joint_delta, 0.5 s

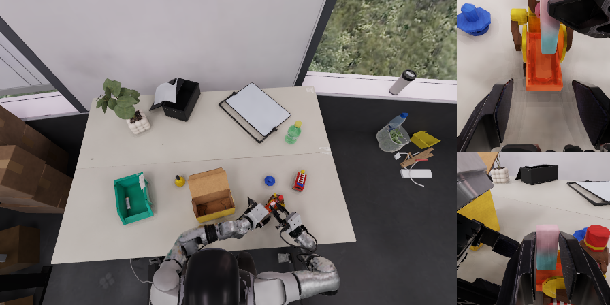R joints -19 -75 81 13 85 -70 29, 268 -215 91, 82 57 -4, 57 -82 -2, 19. L joints -55 0 -65 14 -54 34 26, 257 -183 33, 45 -67 -59, -82 -57 1, 54. Camera 69 -32 1002, 43 -1 -90, -2 -100 0

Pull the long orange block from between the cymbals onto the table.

R501530498536515500515481 L492492500517504497495458
